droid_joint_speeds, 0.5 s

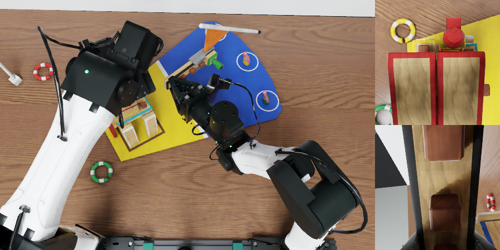R joints 36 107 43 62 -8 94, 396 55 180, 74 68 -4, -7 1 -100, 31. L joints -26 90 102 -81 -24 -48, 326 174 289, 45 23 -86, 46 -89 1, 90. Camera 15 40 893, 36 -3 -93, 0 -100 3

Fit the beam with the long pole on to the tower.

[0.00, 0.00, 0.00, 0.00, 0.00, 0.00, 1.00, 0.10, 0.03, -0.24, 0.29, 0.04, 0.06, 0.09]
